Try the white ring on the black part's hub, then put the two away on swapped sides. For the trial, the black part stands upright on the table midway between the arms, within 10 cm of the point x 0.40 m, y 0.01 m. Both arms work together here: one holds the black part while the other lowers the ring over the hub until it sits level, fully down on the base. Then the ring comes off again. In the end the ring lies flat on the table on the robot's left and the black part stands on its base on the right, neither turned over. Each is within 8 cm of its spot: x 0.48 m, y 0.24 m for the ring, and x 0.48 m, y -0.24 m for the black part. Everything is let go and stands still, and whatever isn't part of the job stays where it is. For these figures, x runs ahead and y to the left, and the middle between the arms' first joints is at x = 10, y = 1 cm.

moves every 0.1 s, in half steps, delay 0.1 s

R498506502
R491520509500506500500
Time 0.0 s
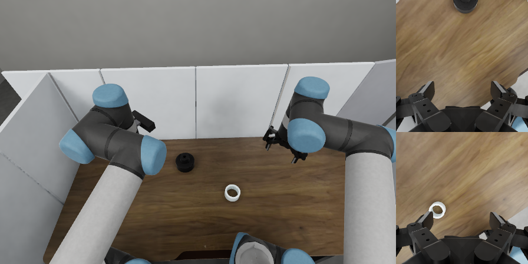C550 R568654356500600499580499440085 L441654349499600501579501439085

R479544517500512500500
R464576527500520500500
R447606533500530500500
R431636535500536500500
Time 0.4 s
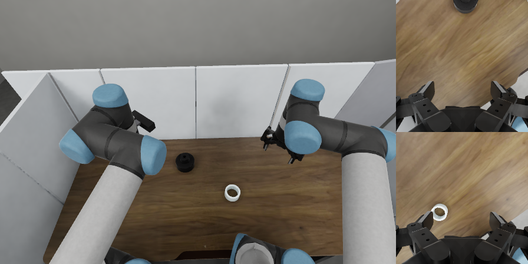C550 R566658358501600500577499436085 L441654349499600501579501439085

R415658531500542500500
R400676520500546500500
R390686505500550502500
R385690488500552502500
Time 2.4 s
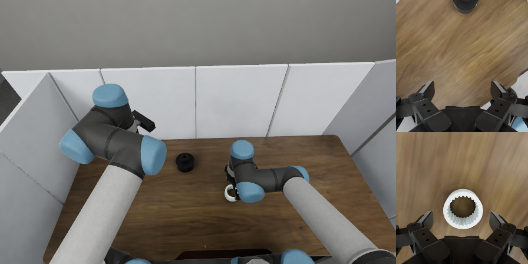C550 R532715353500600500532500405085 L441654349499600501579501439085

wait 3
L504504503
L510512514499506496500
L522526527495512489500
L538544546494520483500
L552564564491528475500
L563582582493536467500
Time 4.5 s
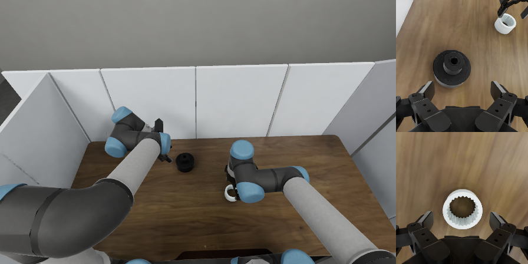C550 R532715353500600500532499405085 L464702389563577494511483402085

L497586538536524461500
L494570527531518468500
L494550517523512477500
L495534509514508486500
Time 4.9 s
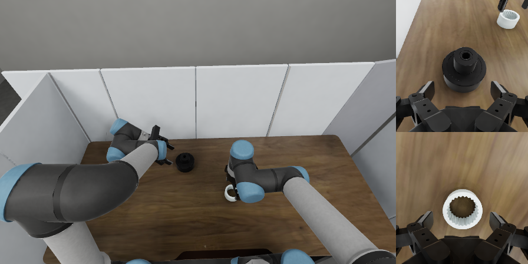C550 R532715353500600500532499405085 L464712394574567497500496400085

L495520505507504491500
L498512502503502494500
L498506500
L498504500
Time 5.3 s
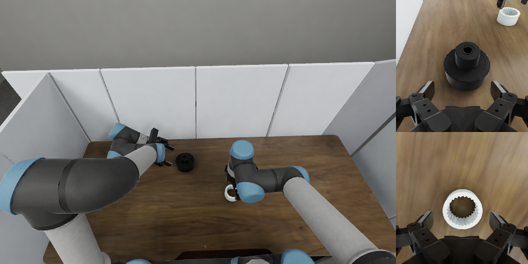C550 R532715353500600500532499405085 L463714395576565498498500400085

hold
hold
hold
hold
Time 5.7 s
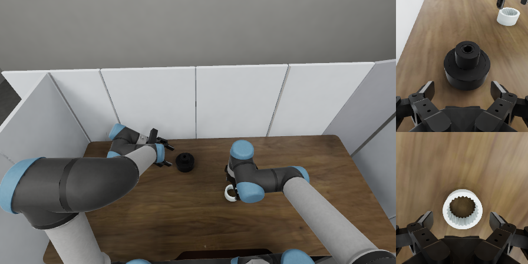C550 R532715353500600500532499405085 L463714395577564498498500400085

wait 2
R500508500 L508506497
R500516500 L515512496
R500522500 L519518495
R500528498 L521522493
R501530496 L523522493
R501528496 L521520493
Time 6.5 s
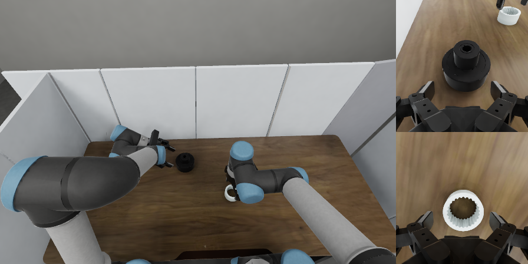C550 R532717353500600500532500405085 L465716394577564498498500400085

R503528496 L521518495
R503526496 L519518495
R503524496 L517516496
R501522496 L517514496
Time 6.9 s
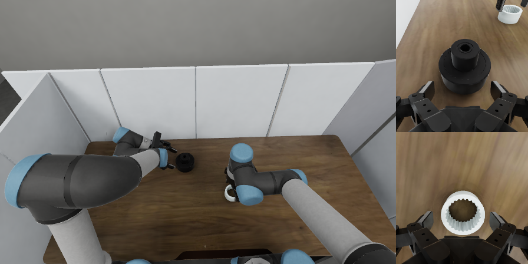C550 R532719353500600500532500405085 L467718393577564498498500400085

R501520496 L515512496
R501518496 L515512496
R501516496 L512510498
R501516496 L512510498
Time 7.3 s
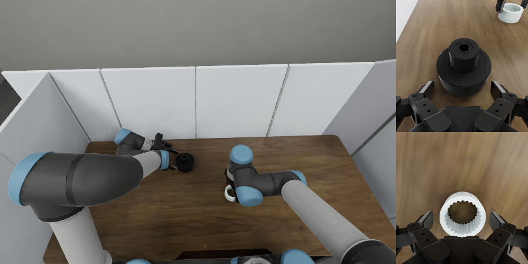C550 R532721353500600500532500405085 L468720393577564498498500400085

R501514496 L510508497
R501514496 L510508497
R501514496 L508508497
R500512498 L508506499
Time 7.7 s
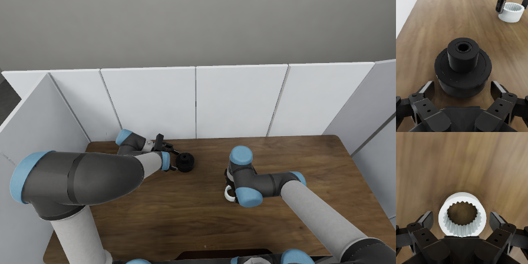C550 R532722353500600500532500405085 L469721392577564498498500400085

R500510498 L508506499
R500508498 L510504499
R500506498 L510504499
R501506496 L510504499
